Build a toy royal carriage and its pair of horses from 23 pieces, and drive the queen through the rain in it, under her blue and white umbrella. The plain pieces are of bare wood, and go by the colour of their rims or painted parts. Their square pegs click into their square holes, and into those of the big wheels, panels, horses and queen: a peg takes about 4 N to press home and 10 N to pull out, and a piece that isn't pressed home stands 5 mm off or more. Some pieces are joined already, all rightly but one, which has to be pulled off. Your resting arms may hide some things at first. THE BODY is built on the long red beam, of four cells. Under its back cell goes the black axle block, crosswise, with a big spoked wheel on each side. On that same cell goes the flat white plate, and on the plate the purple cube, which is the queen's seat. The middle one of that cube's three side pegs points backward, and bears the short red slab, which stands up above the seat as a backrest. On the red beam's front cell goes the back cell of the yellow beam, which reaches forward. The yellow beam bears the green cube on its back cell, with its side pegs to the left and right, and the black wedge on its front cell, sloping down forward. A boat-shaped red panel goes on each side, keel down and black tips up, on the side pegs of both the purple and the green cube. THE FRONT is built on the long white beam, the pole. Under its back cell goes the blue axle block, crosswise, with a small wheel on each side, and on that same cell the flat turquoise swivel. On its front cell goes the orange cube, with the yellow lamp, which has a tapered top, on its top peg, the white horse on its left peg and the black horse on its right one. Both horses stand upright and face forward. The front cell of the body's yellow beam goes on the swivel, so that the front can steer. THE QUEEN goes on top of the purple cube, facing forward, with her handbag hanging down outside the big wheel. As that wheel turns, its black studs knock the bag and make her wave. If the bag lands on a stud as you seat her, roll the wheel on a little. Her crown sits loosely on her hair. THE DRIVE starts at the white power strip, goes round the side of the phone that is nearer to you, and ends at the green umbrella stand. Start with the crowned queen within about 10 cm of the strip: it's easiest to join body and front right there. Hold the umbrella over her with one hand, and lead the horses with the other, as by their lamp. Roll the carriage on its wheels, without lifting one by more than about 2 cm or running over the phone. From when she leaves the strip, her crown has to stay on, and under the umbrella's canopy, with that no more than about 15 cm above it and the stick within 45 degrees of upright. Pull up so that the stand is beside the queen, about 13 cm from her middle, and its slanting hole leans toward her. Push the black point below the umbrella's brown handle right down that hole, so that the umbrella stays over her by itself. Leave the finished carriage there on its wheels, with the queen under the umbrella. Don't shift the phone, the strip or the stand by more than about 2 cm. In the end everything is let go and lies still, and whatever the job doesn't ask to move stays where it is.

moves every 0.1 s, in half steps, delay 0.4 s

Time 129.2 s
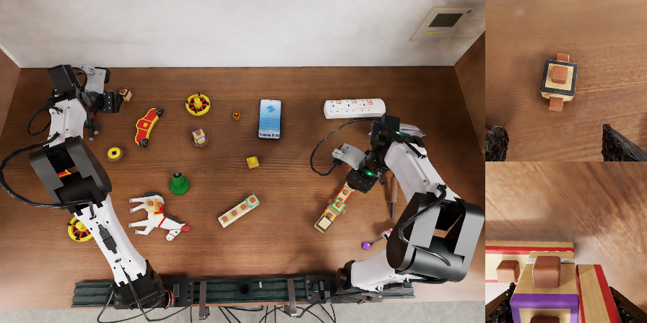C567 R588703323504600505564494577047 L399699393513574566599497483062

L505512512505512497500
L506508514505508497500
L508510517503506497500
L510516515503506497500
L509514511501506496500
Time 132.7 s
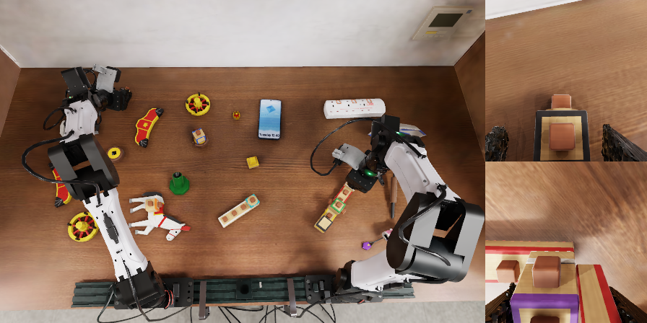C567 R588703323504600505564494577047 L401710405521567571596501471062

L514510508
L514510508
L514510508
L514510508
L513508506
L507502504
L501496502
L499496502
L498496501
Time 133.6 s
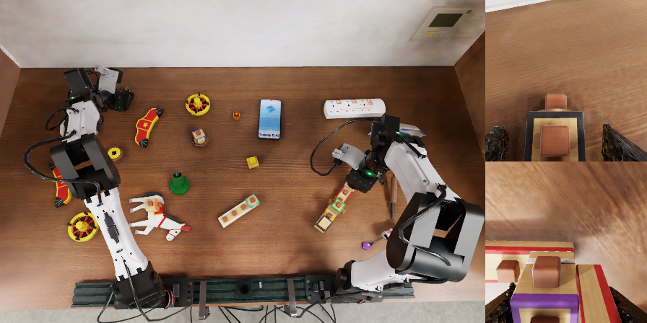C567 R588703323504600505564494577047 L403712406521567571596500471062

L498496501
L499496502
hold
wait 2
L500498500502500501460
L498498499502500501460
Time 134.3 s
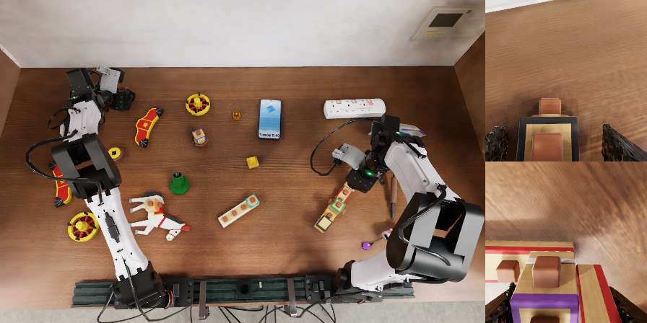C567 R588703323504600505564494577047 L403712406522567571596500471062

L499500498500500500460
L501504496498500499470
L501504496498500499470
L501504496498500499470
L501502496
L501504496
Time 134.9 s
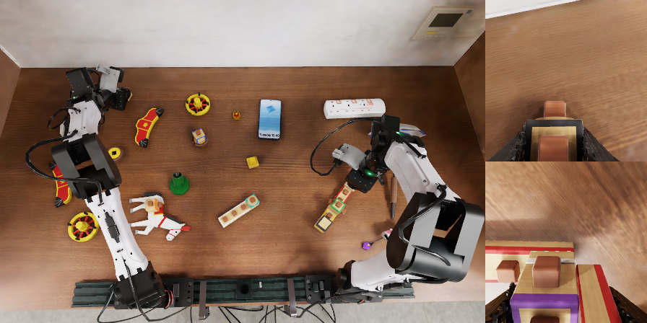C567 R588703323504600505564494577047 L403711407521566572596501471031

L501502496
L501502496
L501502496
L501504496
L501502496
L501502496
L501502496
L501502496
L501502496
L501502496
L501502496
L501476496
L501450496502498501490
L527436502504504501490
L553424505504510501490
L572414509506514502490
L586410513510518503490
L588410512512518503490
L586416505512518503490
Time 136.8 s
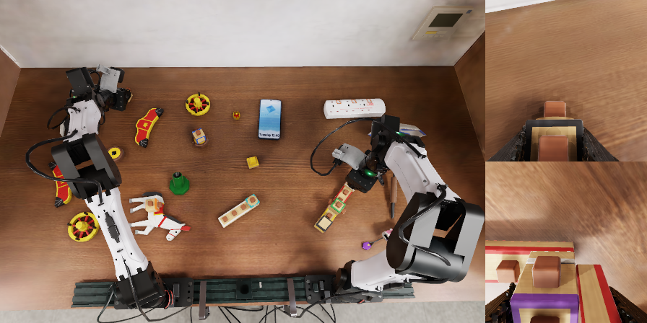C567 R588703323504600505564494577047 L405711406522568570596499471031

L558430501510514503490
L559438497508514502490
L566442495508516502490
L582438491508520502490
L566436495510518503490
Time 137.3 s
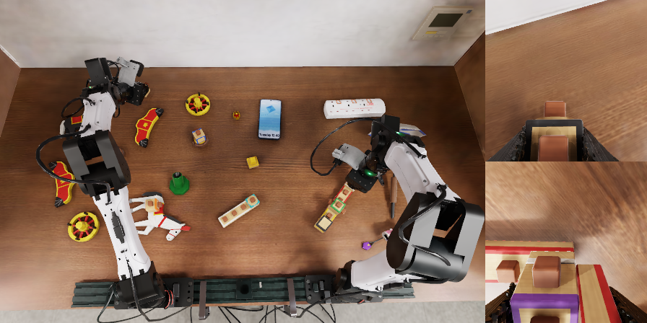C567 R588703323504600505564494577047 L422705407529568567592498461031

L567434493510518501490
L569438487510518501490
L582440485510522501490
L565438490510518501490
L570436489512520501490
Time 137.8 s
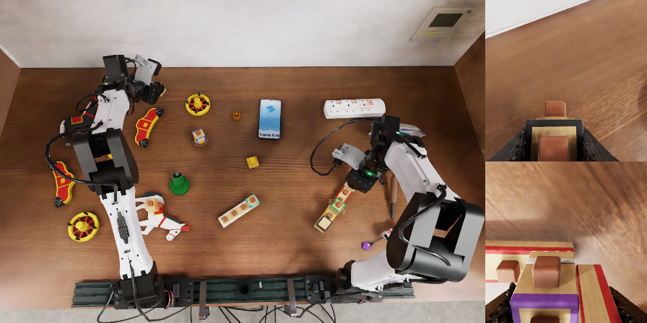C567 R588703323504600505564494577047 L435704407535569563588498453031

L570436483512520501490
L582438478512522501490
L565438486513518500490
L567438484513520500490
L568440481513520500490
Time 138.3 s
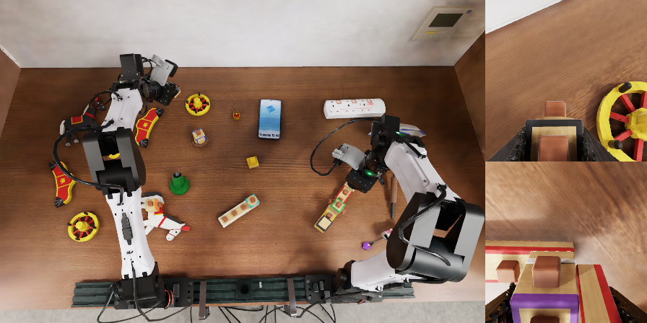C567 R588703323504600505564494577047 L449703405541570559584497445031

L578440475513522500490
L564440481513518500490
L565440478513520500490
L566442474513520500490
L577444466513522500490
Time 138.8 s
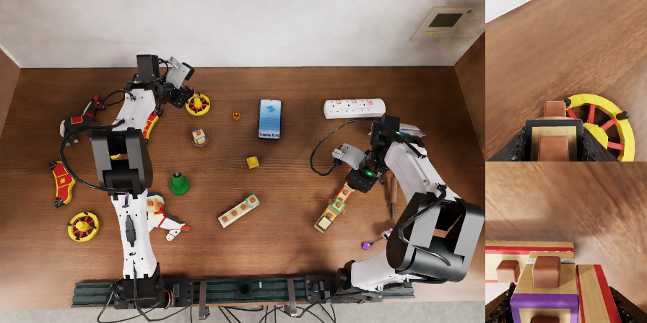C567 R588703323504600505564494577047 L462702401547570554578497437031

L562444474513518498490
L565444471513520498490
L564444467511520497490
L575446459511522497490
L561444470513520498490
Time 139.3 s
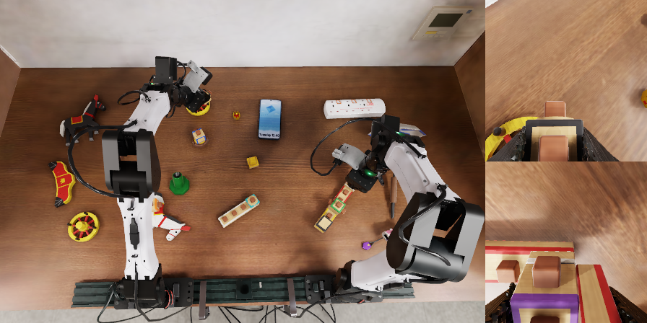C567 R588703323504600505564494577047 L476701396552570549571497429031

L562446466513520498490
L561448462511520497490
L570450454511522497490
L556448465511520497490
L557448463512520495490
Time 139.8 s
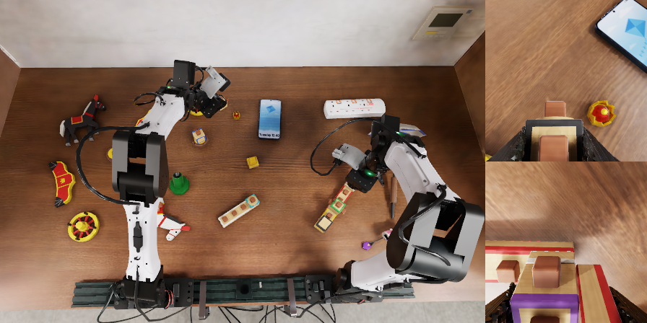C567 R588703323504600505564494577047 L489701390557570543563497422031

L557450456512520495490
L566452445512524495490
L554452458512520495490
L555452456512520495490
L554454451512520495490
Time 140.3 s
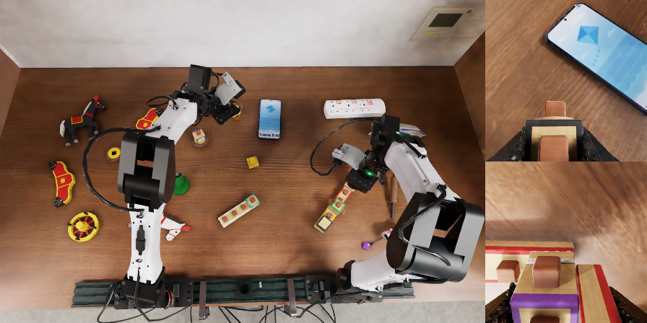C567 R588703323504600505564494577047 L500700382561570538555497416031

L561456441509524497490
L549454454510520495490
L548454452510520495490
L547458445510520495490
L559458434510524495490
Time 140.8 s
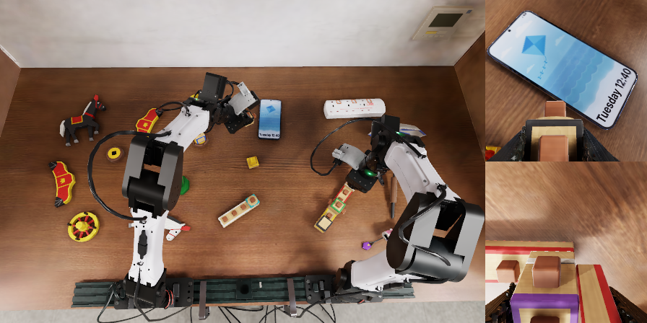C567 R588703323504600505564494577047 L512701373565570531546497411031

L546456449510520495490
L545458447511520493490
L542462444511520493490
L550464429510524495490
L541462445510520495490
